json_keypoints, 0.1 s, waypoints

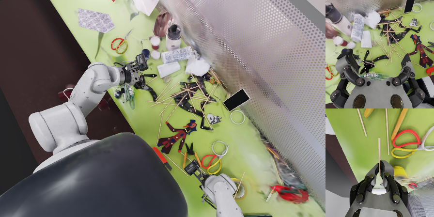R 300 -217 97, 0 0 -100, 99 11 0, 3. L 350 350 234, 77 -19 -60, -27 -96 -3, 121. Camera 199 7 1028, 14 21 -97, 82 -57 0
{"right": {"points": [300.3, -217.3, 217.3, 289.0, -218.3, 97.3, 311.4, -215.9, 97.3]}, "left": {"points": [257.5, 373.5, 306.5, 331.8, 282.6, 231.8, 369.1, 418.1, 236.5]}}

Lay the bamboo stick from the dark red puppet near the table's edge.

{"right": {"points": [290.5, -240.0, 216.1, 280.9, -240.6, 96.1, 300.7, -237.9, 96.2]}}
